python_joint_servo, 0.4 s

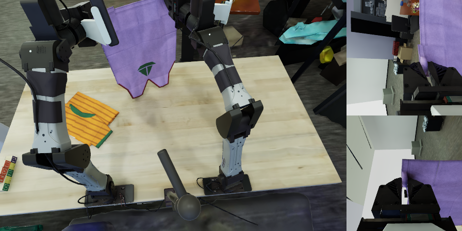R joints 16 113 130 -18 -9 90, 574 -46 482, 90 43 -2, -2 0 -100, 11. L joints -3 98 129 -47 18 81, 472 169 488, 90 -35 -26, -32 -14 -94, 12. Camera -112 -20 851, 48 -3 -87, -8 -100 -1
right.servo_j([0.276, 1.972, 2.275, -0.321, -0.163, 1.573])
right.gripper.move(0.011)
left.servo_j([-0.058, 1.704, 2.255, -0.827, 0.309, 1.410])
left.gripper.move(0.012)

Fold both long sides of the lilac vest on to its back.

right.servo_j([0.276, 1.972, 2.272, -0.321, -0.163, 1.573])
right.gripper.move(0.000)
left.servo_j([-0.057, 1.710, 2.264, -0.841, 0.310, 1.411])
left.gripper.move(0.000)
